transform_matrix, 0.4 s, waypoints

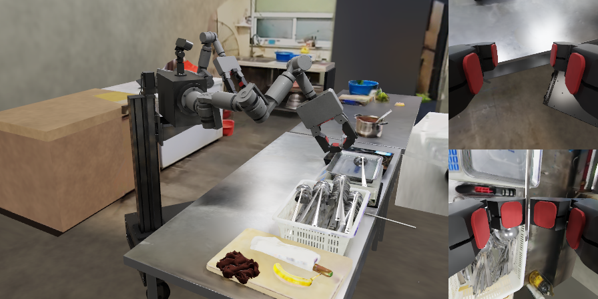R 594 -751 283, 46 -31 -83, 58 -61 55, 1. L 545 196 349, 20 -58 -79, -94 -35 1, 106. Base. Camera -569 -2055 900, 38 86 -34, 92 -40 0
right matrix: 0.675 0.576 0.462 0.594 0.731 -0.606 -0.313 -0.751 0.100 0.549 -0.830 0.283; gripper: 0.001
left matrix: 0.281 -0.938 0.202 0.545 -0.738 -0.346 -0.580 0.196 0.614 0.014 -0.789 0.349; gripper: 0.106
base: 0.000 0.000 0.000

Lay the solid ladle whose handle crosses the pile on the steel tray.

right matrix: 0.708 0.567 0.420 0.642 0.689 -0.685 -0.237 -0.661 0.154 0.457 -0.876 0.221; gripper: 0.000
left matrix: 0.280 -0.938 0.205 0.545 -0.738 -0.347 -0.579 0.196 0.615 0.011 -0.789 0.348
base: 0.000 0.000 0.003
